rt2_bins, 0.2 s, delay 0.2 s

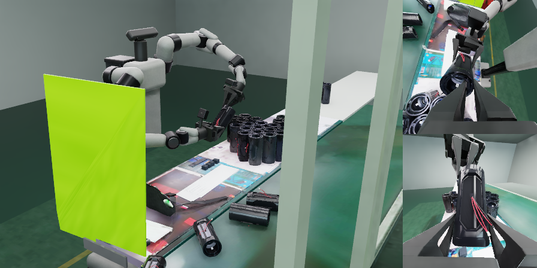R 341 99 194, 21 98 2, 98 -21 -2, 63. L 336 171 273, -17 -68 -71, -97 -1 25, 14. Camera 1313 -1445 828, -53 77 -34, 82 57 0

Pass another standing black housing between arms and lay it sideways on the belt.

0 128 128 128 128 128 128 192 129 128 130 128 127 128 165
